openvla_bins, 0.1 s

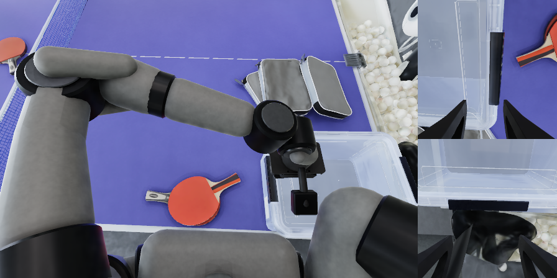R 550 75 513, 0 41 91, -2 -91 41, 66. L 182 75 521, 8 42 91, -100 3 7, 36. Camera 775, 0 -42 -91

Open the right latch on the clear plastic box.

129 132 132 127 128 128 118 132 132 134 128 129 130 44
